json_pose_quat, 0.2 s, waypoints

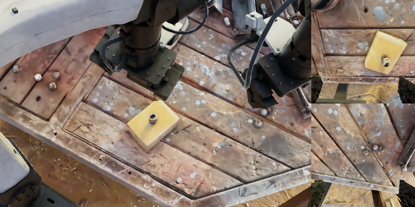R 362 -64 145, -1 -1 -100, 87 -50 -1, 93. L 255 150 128, -3 2 -100, 3 -100 -2, 93. Camera 1 3 696, 38 16 -91, 51 -86 7
{"right": {"position": [0.362, -0.064, 0.145], "rotation": [0.000, 0.865, 0.502, -0.008], "gripper": 0.093}, "left": {"position": [0.255, 0.150, 0.128], "rotation": [0.008, -1.000, -0.015, 0.014], "gripper": 0.093}}

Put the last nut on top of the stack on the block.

{"right": {"rotation": [0.001, 0.865, 0.502, -0.008], "gripper": 0.094}, "left": {"position": [0.254, 0.152, 0.145], "rotation": [0.001, -1.000, -0.006, 0.003], "gripper": 0.094}}
